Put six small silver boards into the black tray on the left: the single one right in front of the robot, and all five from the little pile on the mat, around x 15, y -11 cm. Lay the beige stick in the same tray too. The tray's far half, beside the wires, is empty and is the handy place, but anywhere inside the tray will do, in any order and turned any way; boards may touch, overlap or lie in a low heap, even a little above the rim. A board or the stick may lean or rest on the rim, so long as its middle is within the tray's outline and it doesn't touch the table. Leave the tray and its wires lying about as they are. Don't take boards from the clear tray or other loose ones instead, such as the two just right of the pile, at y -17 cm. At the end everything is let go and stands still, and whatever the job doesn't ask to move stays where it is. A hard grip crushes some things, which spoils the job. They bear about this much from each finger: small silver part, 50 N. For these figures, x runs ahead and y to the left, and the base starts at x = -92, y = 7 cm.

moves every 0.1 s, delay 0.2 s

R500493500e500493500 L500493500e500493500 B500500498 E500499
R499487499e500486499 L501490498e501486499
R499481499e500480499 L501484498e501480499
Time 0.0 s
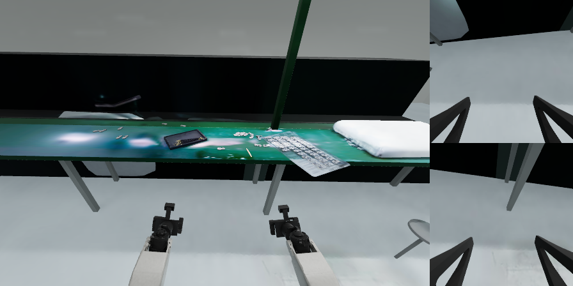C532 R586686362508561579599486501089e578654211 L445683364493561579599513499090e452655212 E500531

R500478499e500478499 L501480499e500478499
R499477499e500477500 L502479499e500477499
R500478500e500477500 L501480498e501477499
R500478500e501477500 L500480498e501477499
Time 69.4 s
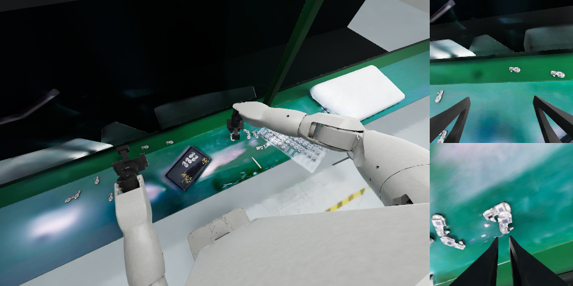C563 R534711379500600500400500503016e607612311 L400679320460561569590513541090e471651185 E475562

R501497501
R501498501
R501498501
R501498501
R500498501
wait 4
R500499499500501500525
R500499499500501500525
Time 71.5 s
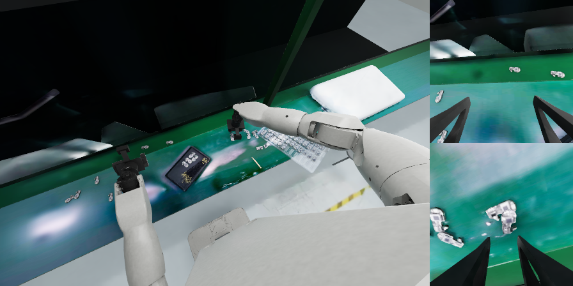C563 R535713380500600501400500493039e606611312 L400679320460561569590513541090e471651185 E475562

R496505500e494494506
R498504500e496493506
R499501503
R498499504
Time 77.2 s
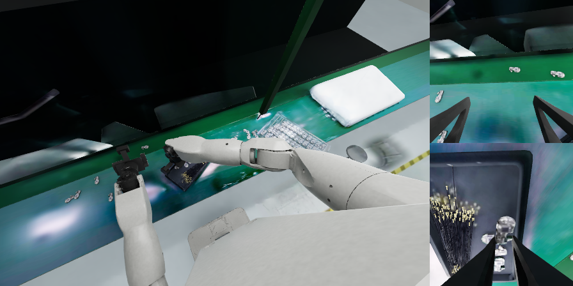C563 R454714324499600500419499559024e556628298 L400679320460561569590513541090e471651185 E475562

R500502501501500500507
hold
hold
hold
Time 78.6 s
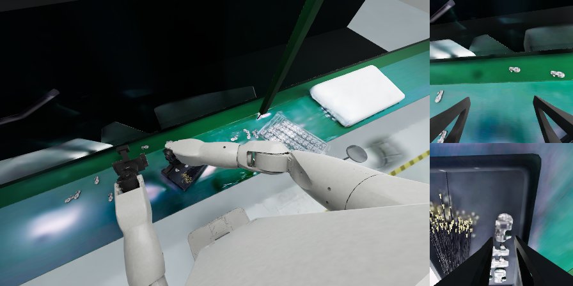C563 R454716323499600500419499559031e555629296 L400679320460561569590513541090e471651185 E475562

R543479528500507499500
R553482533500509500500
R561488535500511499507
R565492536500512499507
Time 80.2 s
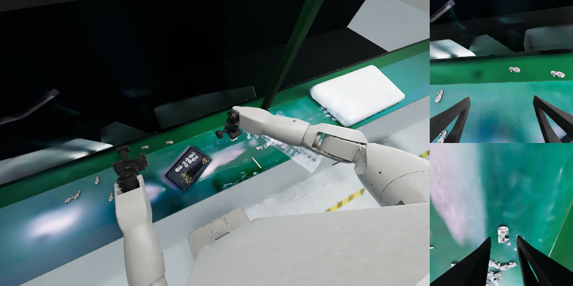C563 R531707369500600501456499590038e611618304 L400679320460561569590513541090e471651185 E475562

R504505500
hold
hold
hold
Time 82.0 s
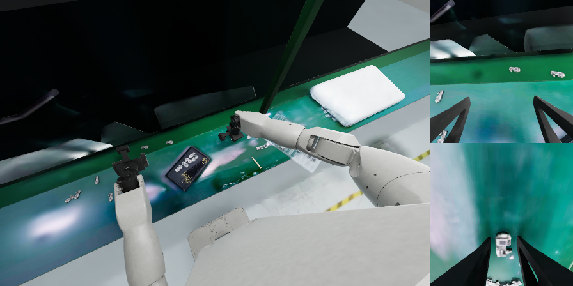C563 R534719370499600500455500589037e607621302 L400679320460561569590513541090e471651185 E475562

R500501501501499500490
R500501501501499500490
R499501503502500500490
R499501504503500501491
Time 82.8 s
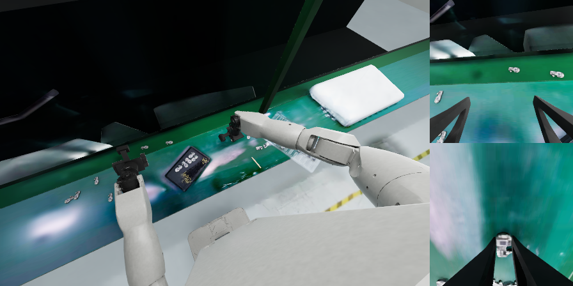C563 R534719369500600498455502589022e607621302 L400679320460561569590513541090e471651185 E475562

R499493504
R500485504
R500479500
R504478502
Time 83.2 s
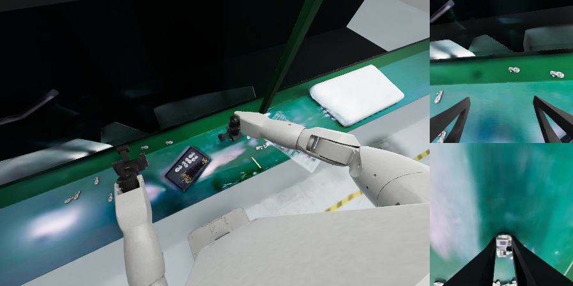C563 R533718369499600500454499589022e608621302 L400679320460561569590513541090e471651185 E475562

R505480502
R503487502
R501492503
R500496502
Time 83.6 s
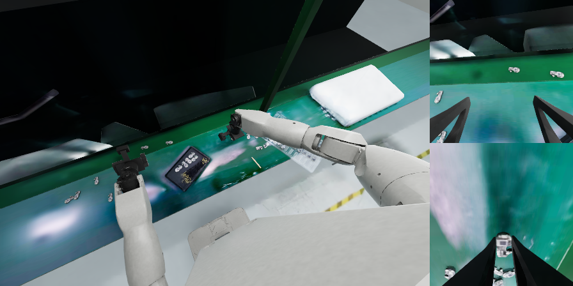C563 R534712368500600500454500589022e611619302 L400679320460561569590513541090e471651185 E475562

R501497501
R500497501
R500497501
R500498501
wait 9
R495493497
R491489494
R480486489
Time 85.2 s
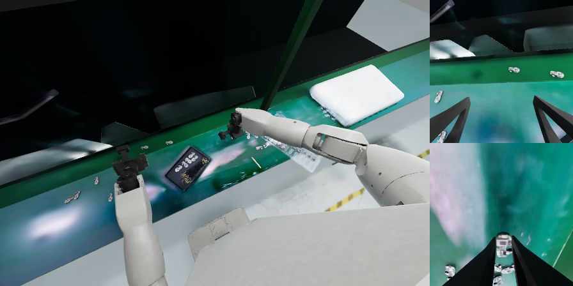C563 R534711369500600500454500589022e611619303 L400679320460561569590513541090e471651185 E475562

R473487485
R462489479500501501500
R452491471
R443494465
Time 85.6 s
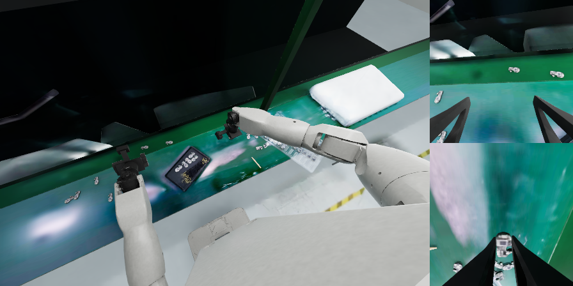C563 R526706365500600501457500590022e609619303 L400679320460561569590513541090e471651185 E475562

R439494463500500500500
R438496464
R438498465500500501500
R440502465500501501500
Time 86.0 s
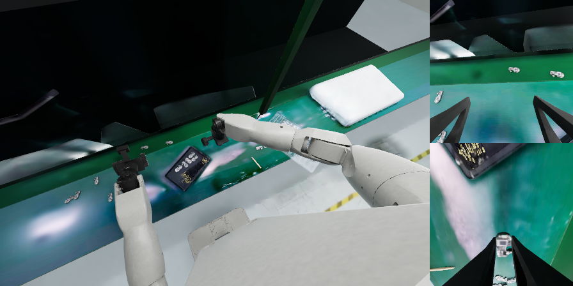C563 R508705353501600500458500591022e599623303 L400679320460561569590513541090e471651185 E475562

R442506465e454518483
R448512469e455519479
R452517469499501501500
R466523473
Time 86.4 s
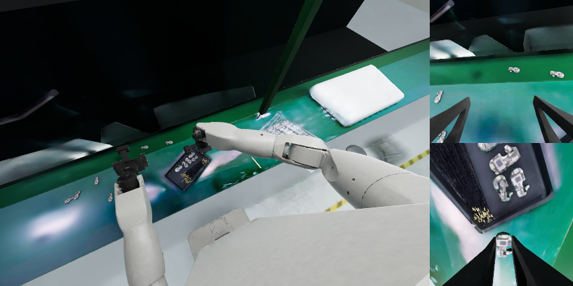C563 R483705340500600501459499591022e582629299 L400679320460561569590513541090e471651185 E475562

R477524481
R489519491
R497515496
R500508499500500500514e495505489
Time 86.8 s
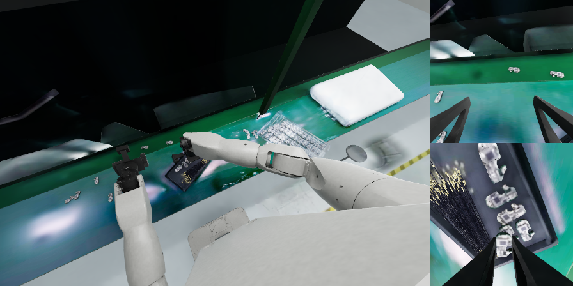C563 R472714332499600499459500591022e570634293 L400679320460561569590513541090e471651185 E475562

R500503499500500500507e497504491
R501502496
R499501494
R499500496
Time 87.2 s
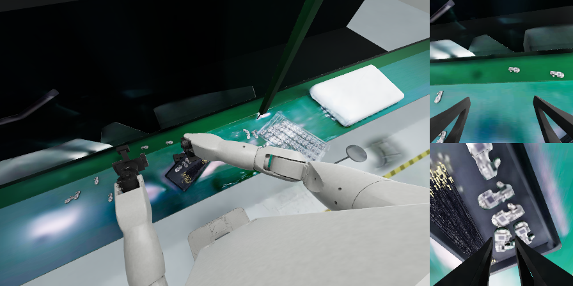C563 R473716334499600501460499592031e569635290 L400679320460561569590513541090e471651185 E475562

R500500497
R500500497
hold
hold
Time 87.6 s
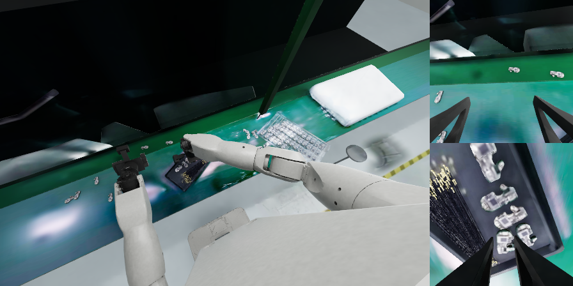C563 R472716333500600500460500592030e569635290 L400679320460561569590513541090e471651185 E475562

hold
hold
R503492500
R506486500
R518481501501496500500
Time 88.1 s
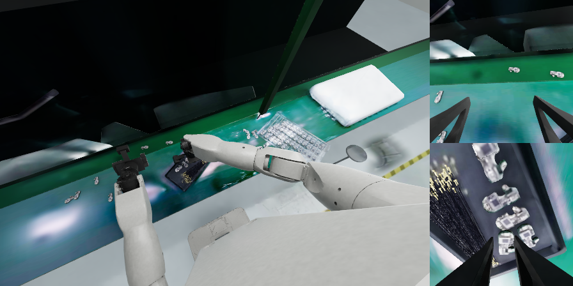C563 R472716332500600500460500592030e570635290 L400679320460561569590513541090e471651185 E475562

R532481504501493500500
R548483506501484500500e550493506
R557486505501475499500e558489507
R561492502501472499495
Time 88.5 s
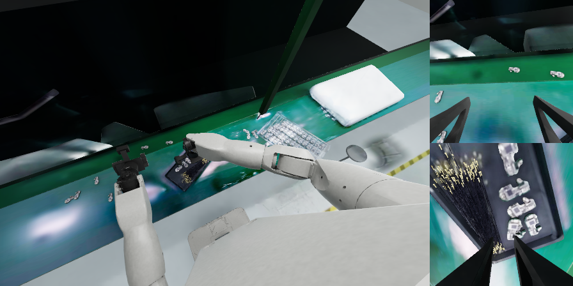C563 R478709330498600499451500587030e579634293 L400679320460561569590513541090e471651185 E475562

R543496502501481499495
R543495503501481499500
R529494501500486500500
R536494499500482500500
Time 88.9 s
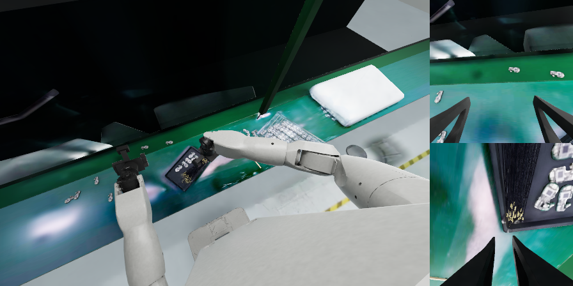C563 R499706331500600500423500564025e599629296 L400679320460561569590513541090e471651185 E475562

R530496504501486500500
R540495503501482500500
R531497503501486500500
R539497500501481500500
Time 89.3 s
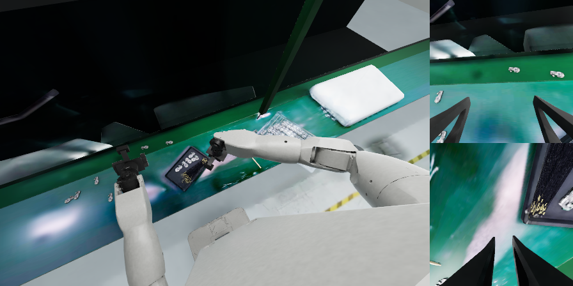C563 R508705330499600500412499547025e609624297 L400679320460561569590513541090e471651185 E475562

R531498503501486499500
R539497500500482499500
R531497503501487499500
R540497501501481500500
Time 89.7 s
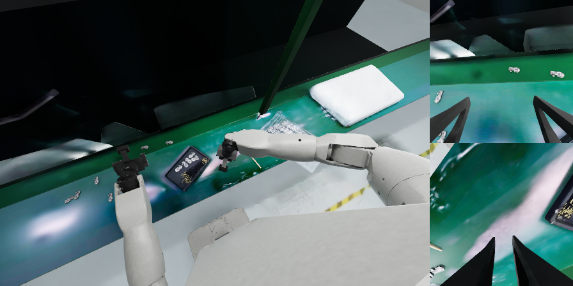C563 R521705329499600500403499524025e621618298 L400679320460561569590513541090e471651185 E475562

R552499503501473500500
R541498500500481499500
R549499505501482498500
R551500503501473500500
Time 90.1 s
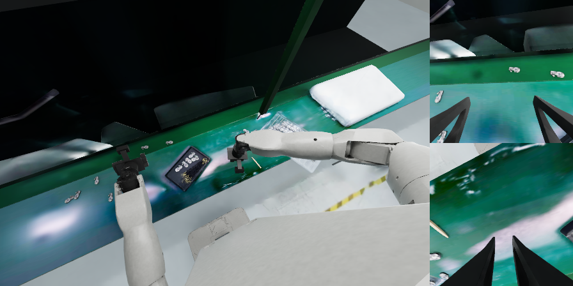C563 R535705328498600499400498494025e632610298 L400679320460561569590513541090e471651185 E475562

R556502498500470500500
R562503504501474498500
R549505504501482498500
R538506502501489499500
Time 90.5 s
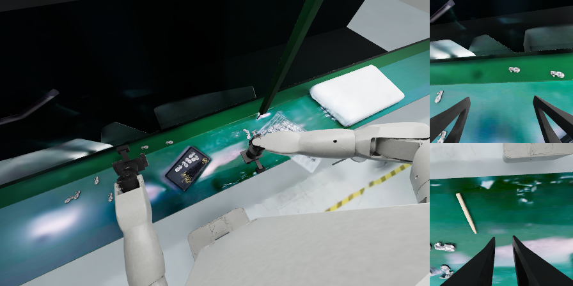C563 R554707328498600500409498458025e644599296 L400679320460561569590513541090e471651185 E475562

R520507501500495500500
R514507500
R506504500
hold
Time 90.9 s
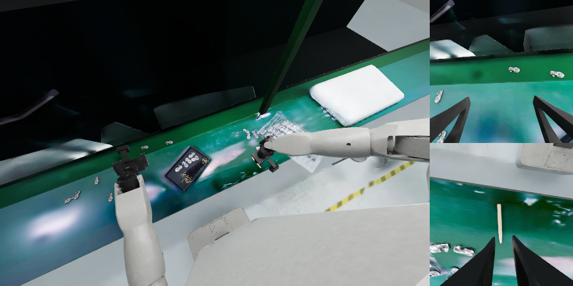C563 R567710329500600501416500445025e650593295 L400679320460561569590513541090e471651185 E475562

hold
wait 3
R499504502500499501500
R498509503
R500512503500499499500
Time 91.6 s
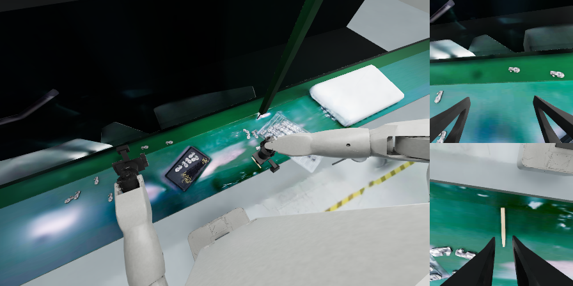C563 R568711329500600501417500445025e650593294 L400679320460561569590513541090e471651185 E475562

R499512501500498499500
R498509500
R500506500
R500503501e497496506
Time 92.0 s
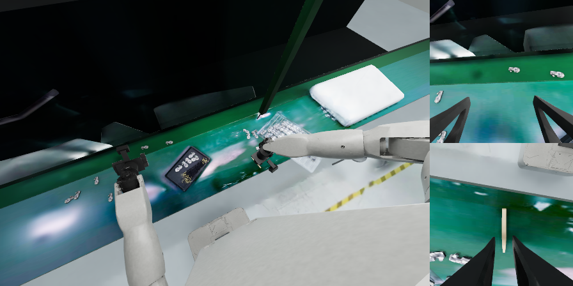C563 R568716330500600501418500443025e648596295 L400679320460561569590513541090e471651185 E475562

R501503501e497495507
R499501503
R500500500500500500500
R500500500500500500500 B500500500
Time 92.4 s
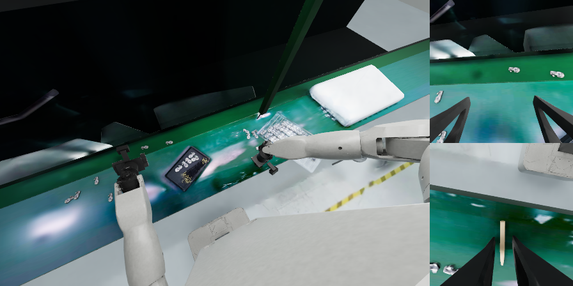C563 R568718328501600500418500442025e647596296 L400679320460561569590513541090e471651185 E475562

hold
R499498502
R499498501
R499498501
